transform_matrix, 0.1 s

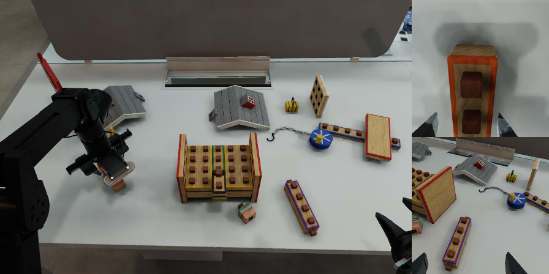R 239 -302 213, 84 44 -31, 46 -89 -1, 60. L 446 288 44, 2 1 -100, -68 74 -1, 47. Camera -1 -1 701, 64 4 -77, 2 -100 -3
right matrix: 0.281 0.459 0.843 0.239 0.137 -0.888 0.439 -0.302 0.950 -0.008 -0.312 0.213; gripper: 0.060
left matrix: -0.737 -0.676 0.018 0.446 -0.676 0.737 0.008 0.288 -0.018 -0.007 -1.000 0.044; gripper: 0.047

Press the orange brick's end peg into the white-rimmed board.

right matrix: 0.281 0.459 0.843 0.239 0.137 -0.888 0.439 -0.302 0.950 -0.008 -0.313 0.213
left matrix: -0.630 -0.775 0.056 0.439 -0.771 0.632 0.074 0.286 -0.093 0.004 -0.996 0.076
